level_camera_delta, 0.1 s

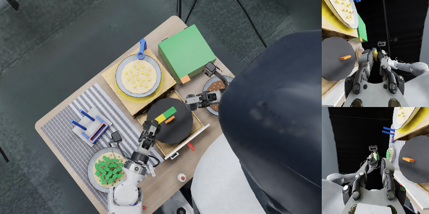R 94 922 207, -99 3 -14, 2 100 9, 35. L -23 922 133, 37 3 93, 17 -99 -3, 6. Camera 1134, 0 98 20, 100 0 0

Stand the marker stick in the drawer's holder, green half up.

R501498497496503501501 L498498505499495494494
